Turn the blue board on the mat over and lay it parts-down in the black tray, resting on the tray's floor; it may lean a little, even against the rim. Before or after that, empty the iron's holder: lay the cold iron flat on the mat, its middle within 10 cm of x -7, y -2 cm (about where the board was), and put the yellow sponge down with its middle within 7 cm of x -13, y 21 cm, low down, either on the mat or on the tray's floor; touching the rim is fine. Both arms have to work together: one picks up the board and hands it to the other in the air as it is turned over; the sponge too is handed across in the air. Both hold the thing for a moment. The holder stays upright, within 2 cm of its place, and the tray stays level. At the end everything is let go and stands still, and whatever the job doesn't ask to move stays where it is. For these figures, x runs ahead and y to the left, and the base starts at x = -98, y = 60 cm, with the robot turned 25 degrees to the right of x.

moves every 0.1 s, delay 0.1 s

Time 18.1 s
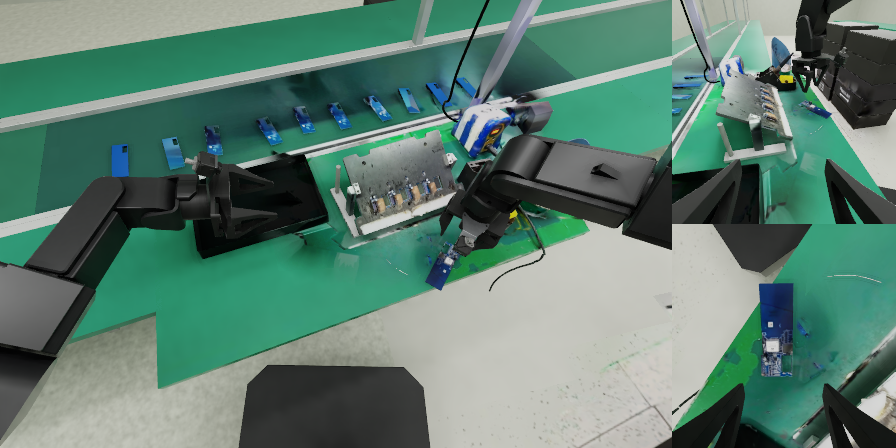C560 R565640319493599489416500555061e613551285 L475611324596520519519500402064e400587250

hold
hold
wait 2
R501508498502501499500
R501517496504501497500
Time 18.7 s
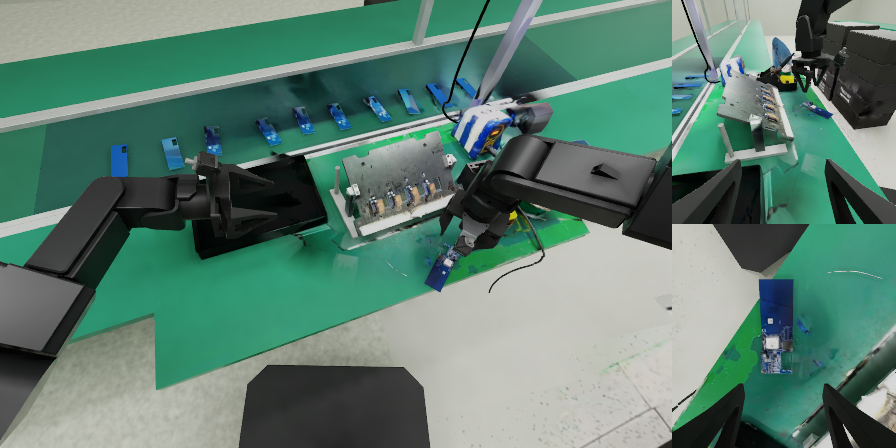C560 R565640319495599491417500555061e613553284 L475611323596520519519500402064e400587249

R501534489505501496500
R500548485506501495500
R499544486503501497500
R499533492
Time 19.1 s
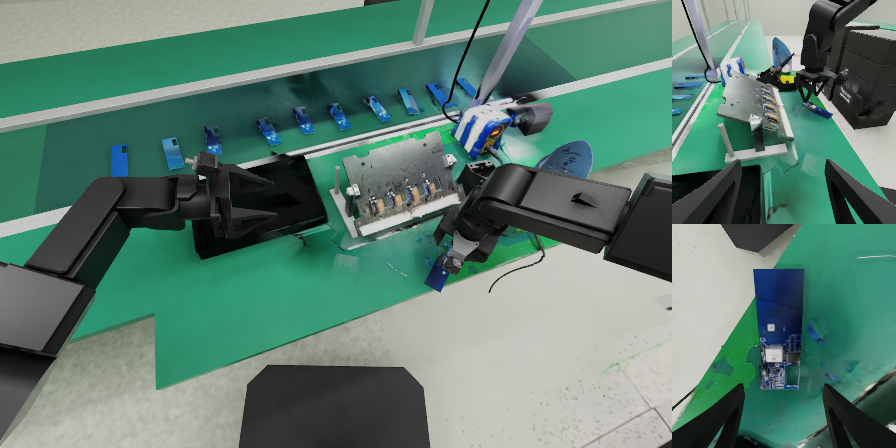C560 R565655315500600499417500555061e611560281 L475611323596520519519500402064e400587249

R501517500
R503509502
R502505499
R501504499
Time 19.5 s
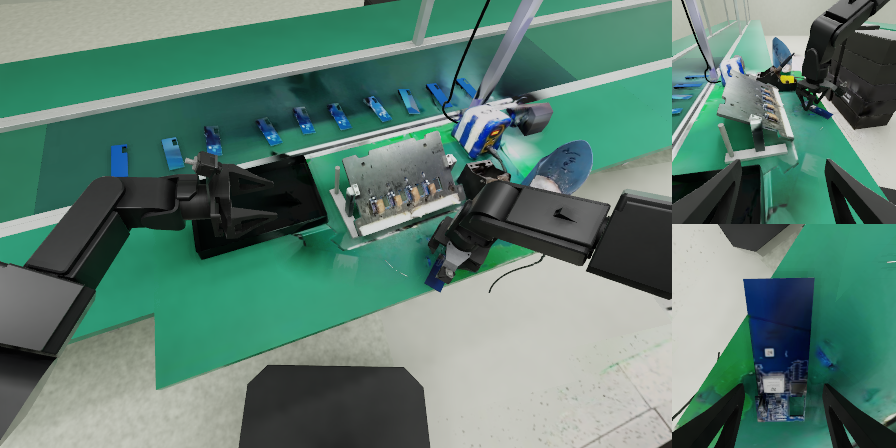C560 R566658316500600500417500556061e609564281 L475611323596520519519500402064e400587249

R500503499
R500503498
R499502498
R499503498
R499502498
R500502498
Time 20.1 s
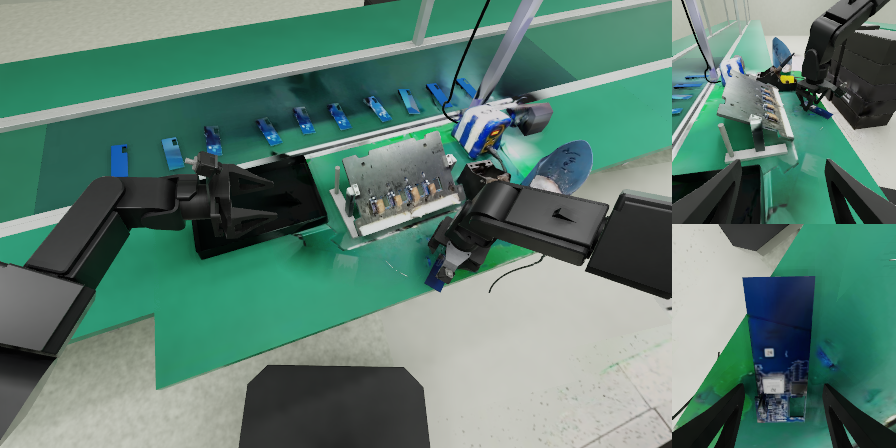C560 R566659316500600500417500556061e609564281 L475611323596520519519500402065e400587249

R501502498
R501502499
hold
hold
hold
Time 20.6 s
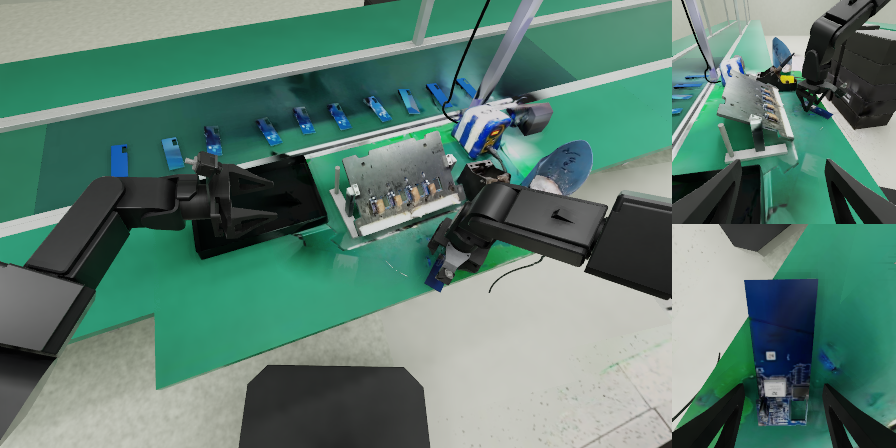C560 R566659316501600500417500556061e609564281 L475611323596520519519500402065e400587249

R500500500500500500460
R500500500500501500460
R500500500500501500460
R499500500500500500463
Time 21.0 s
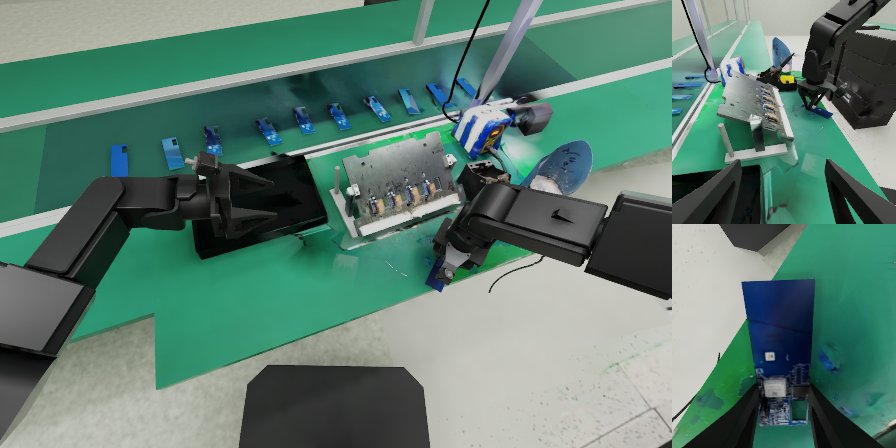C560 R566659316501600500417500556038e609564281 L475611323596520519519500402065e400587249

R499501499500500500463
R499501500500500500463
R499501499
hold
R499497499
R498493499500500501490
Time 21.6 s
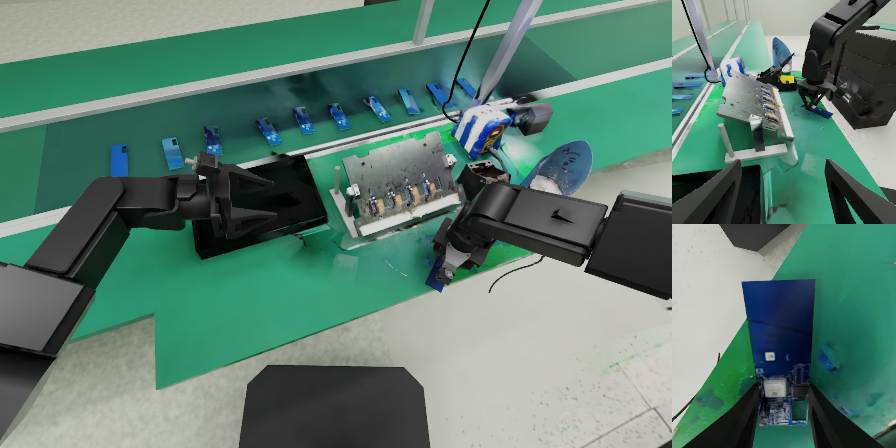C560 R566659316501600500417501556038e609564281 L475611323596520519519500402065e400587249

R493478500497503506490
R489463502495506511490
R484458508494509517490 Le495495503
R486459514493513520490 Le494494503
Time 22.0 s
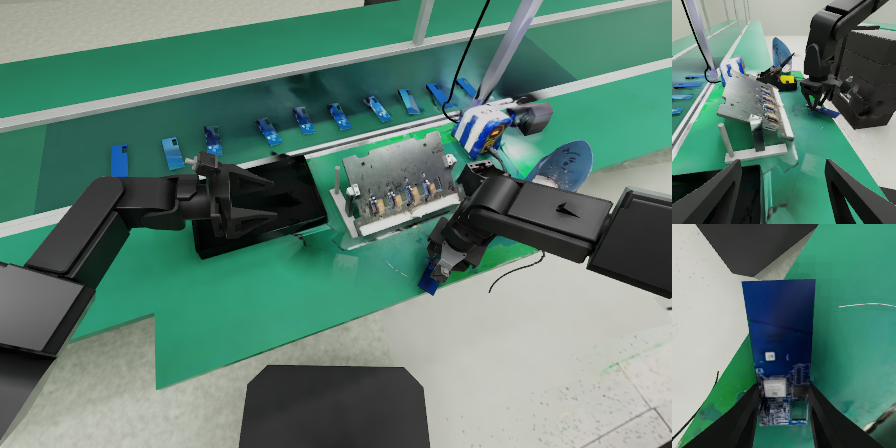C560 R557651312485598489421494561038e610563280 L475611324596520520520500402065e399587250

R486468514492514520490 L500501498
R483476511491514520490
R485480510490514520490 L507498500500502499500
R483482508490514520490 L513498499500503497500
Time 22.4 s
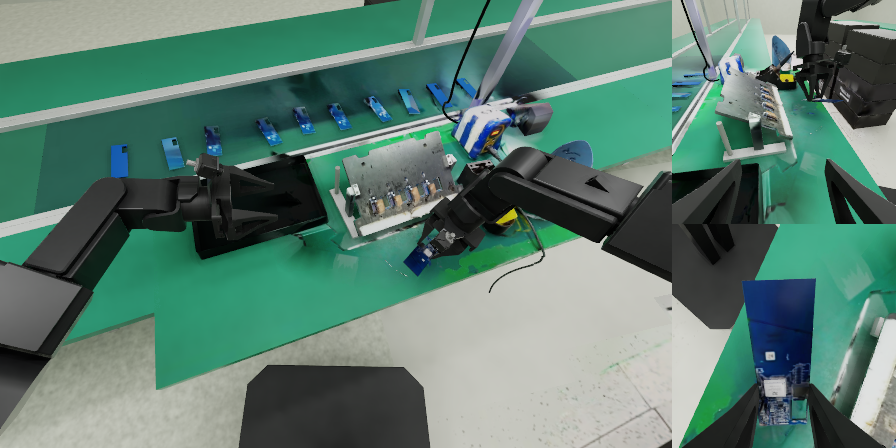C560 R546640315452586481437482576038e613562278 L475612323596521518519500402065e399586250

R481485505489514520490 L522499497501504495500
R480485505489514521490 L529502494500505495500
R477484507489514521490 L533504492499506495500
R473483506489513522490 L531501494500506494500
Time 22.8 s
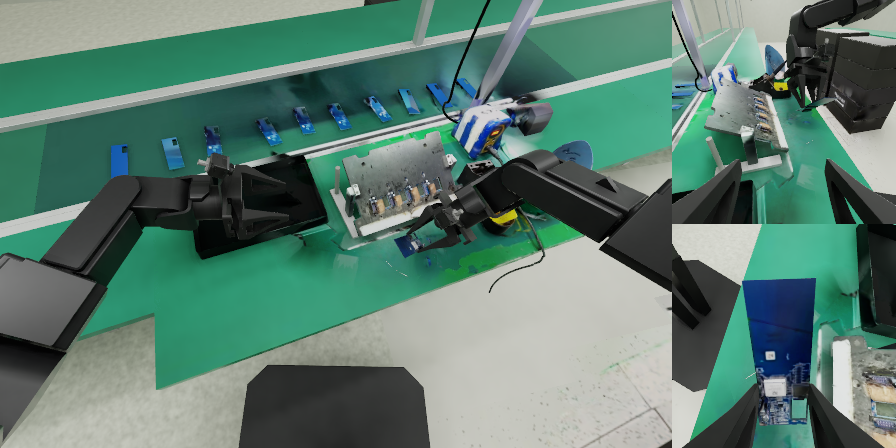C560 R538633315426564480459481589038e613567275 L483610321598514513513500401065e402588253

R473483506489513522490 L529502495500506495500e512503514
R474483506488513521490 L530503495499506495500e511502515
R474484506488513521490 L529504494499506496500
R473483506489513522490 L530504495499505495500
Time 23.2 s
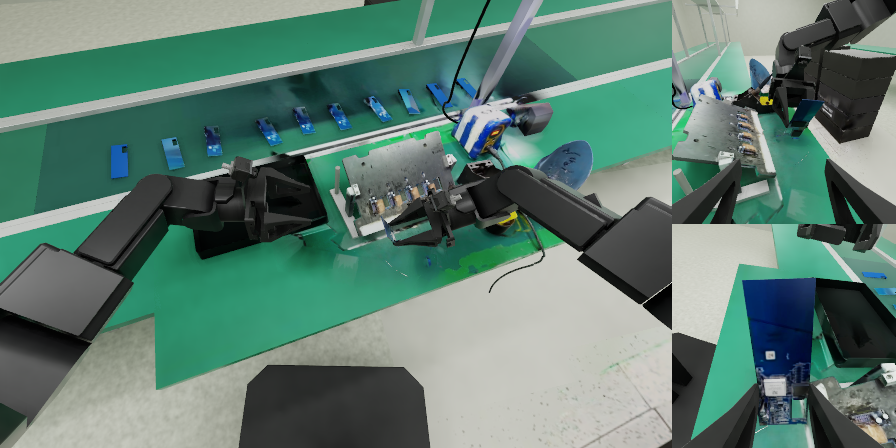C560 R525626316407534486481487597038e609575271 L493610319600507505505500400065e407589257

R475484505489513522490 L530503494500505495500
R477485504489512521490 L529503495500505496500
R483489505493509514490 L521502496500504497500
R489491504496506509490 L515502497499503498500
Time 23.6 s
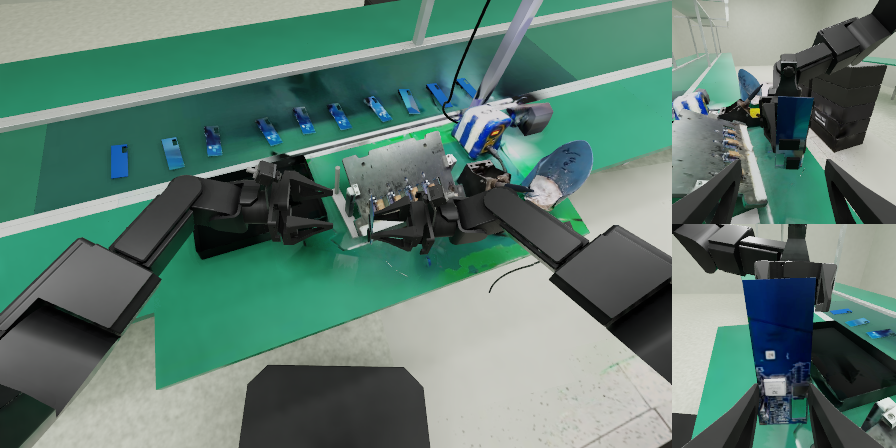C560 R515621316400505498498499600038e604583266 L502610318600501499499500400065e412591260

R497493505499503505490 L509504498
R501496505 L506504498e500498505
R501498504 L505503498e499497504
R501498504 L503503498
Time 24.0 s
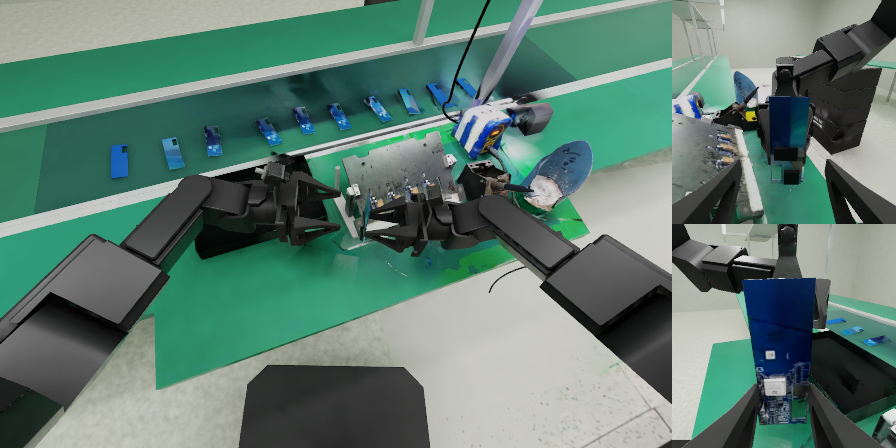C560 R514620316400501501501501600038e603585265 L504610317600501497497499400065e414591262

R501497504
R501498504
R501498503 L500502499
R501499502
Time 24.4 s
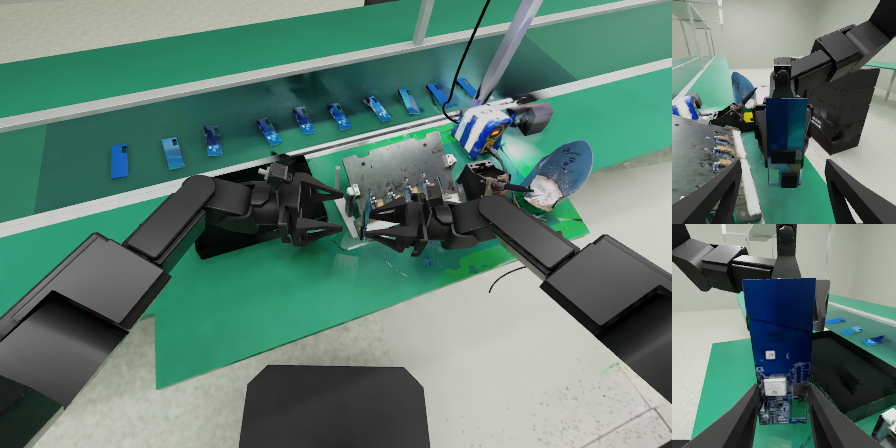C560 R514620316400501501501501600038e603585265 L505610317600501497497499400065e414591262

R500499502
hold
hold
hold
hold
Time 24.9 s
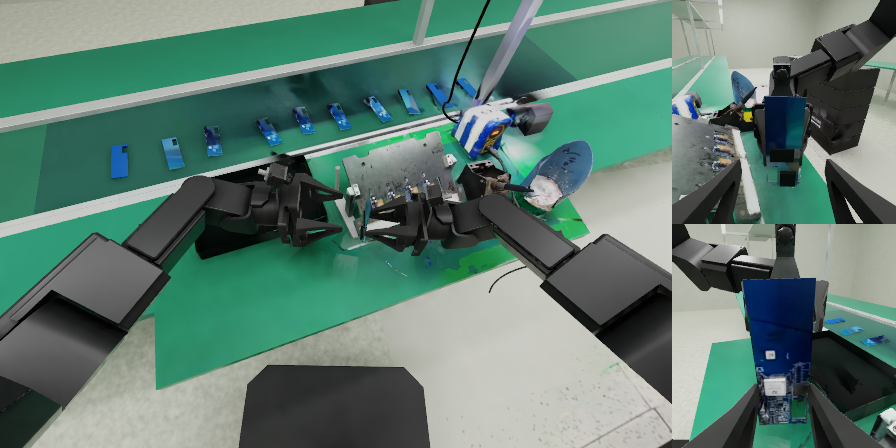C560 R514620317400501501501501600038e603585265 L504610317600501497497499400065e414591262

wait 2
L506501500
L511501500
L525499499
L537498499
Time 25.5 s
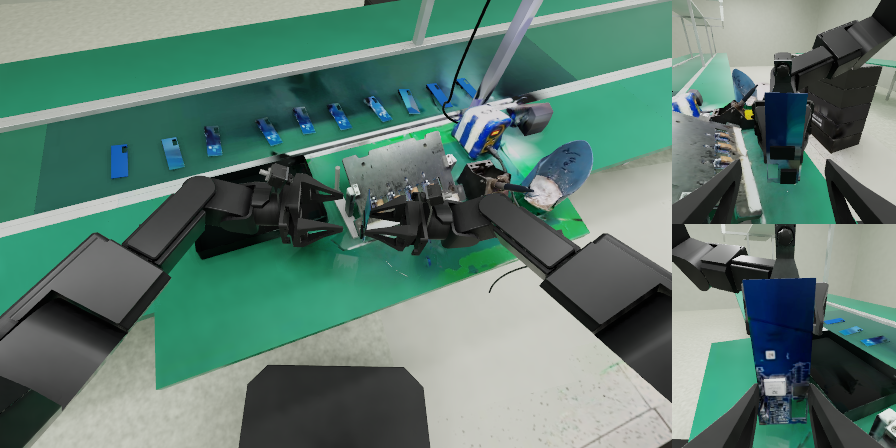C560 R514620317400501501501500600038e603585265 L506612318600503499499499400065e416592263

L537496497501501497500
L527497497
L512499499
L506501499
